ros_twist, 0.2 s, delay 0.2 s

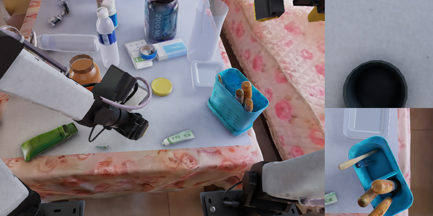R 274 -281 370, 46 1 -89, 0 -100 -1, 94. L 259 32 41, 38 -30 -87, -62 -78 0, 66. Camera -91 -1 608, 57 -9 -82, -8 -100 6

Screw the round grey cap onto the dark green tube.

right_twist: {linear: {x: 0.000, y: 0.000, z: 0.000}, angular: {x: 0.00, y: 0.00, z: 0.00}}
right_gripper: {position: 0.094}
left_twist: {linear: {x: 0.000, y: 0.001, z: -0.023}, angular: {x: -0.02, y: -0.01, z: 0.00}}
left_gripper: {position: 0.066}
